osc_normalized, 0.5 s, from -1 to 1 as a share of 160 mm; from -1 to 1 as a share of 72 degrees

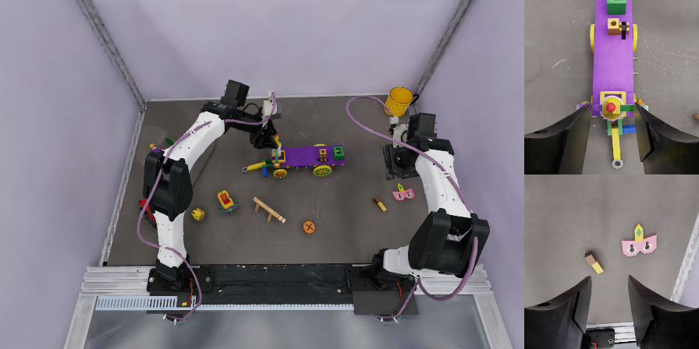R 286 -371 138, 39 -7 -92, 5 -99 9, 41. L 407 2 179, 3 -86 -50, -100 -4 1, 46. Camera -162 12 954, 49 4 -87, 0 -100 -4

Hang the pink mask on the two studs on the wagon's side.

[0.219, -0.308, -0.365, 0.036, 0.208, 0.048, 0.06, -0.023, 0.117, 0.128, 0.021, -0.008, 0.066, -0.04]
